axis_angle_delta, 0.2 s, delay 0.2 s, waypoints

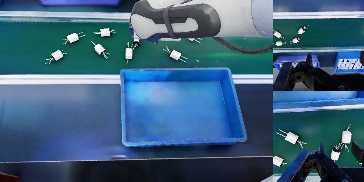R 549 -90 162, 9 1 -100, 3 100 1, 55. L 347 403 391, 48 1 -88, -2 100 1, 88. Camera 0 7 857, 45 -6 -89, -3 -100 5

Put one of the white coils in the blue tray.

right position: 4.9 5.9 -8.0; rotation: -0.07 0.97 -0.23 4.9; gripper: 5.5
